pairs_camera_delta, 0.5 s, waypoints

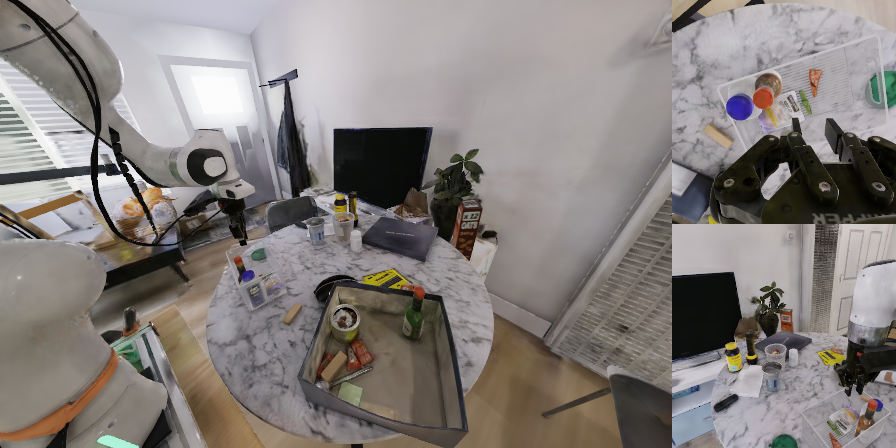R -324 54 692, 4 88 48, -29 -44 85, 33. Camera 567, -8 -88 -47

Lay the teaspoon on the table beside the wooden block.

position x=+150 y=+64 z=-141 rotation rx=-3.0 ry=-7.5 rz=+0.3 grip=+1
